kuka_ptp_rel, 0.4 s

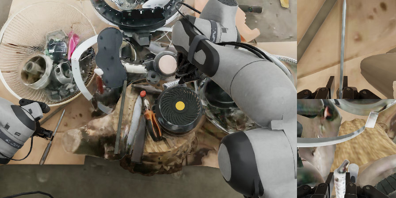R joints 10 46 4 -87 17 114 68, 587 -89 27, -36 23 -90, -86 -45 23, 22. L joints 30 51 -10 -134 -33 170 65, 355 406 -183, -10 -29 -95, -15 -94 30, 18. Camera 196 -17 1104, 27 3 -96, 11 -99 0

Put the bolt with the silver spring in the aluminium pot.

R: PTP_REL {A1 -0.72, A2 -2.60, A3 -1.10, A4 2.93, A5 -0.18, A6 -5.63, A7 0.13}
R: GRIP(0.4)
L: PTP_REL {A1 -4.00, A2 -14.81, A3 2.30, A4 -7.09, A5 0.38, A6 -7.83, A7 -6.93}
L: GRIP(35.4)
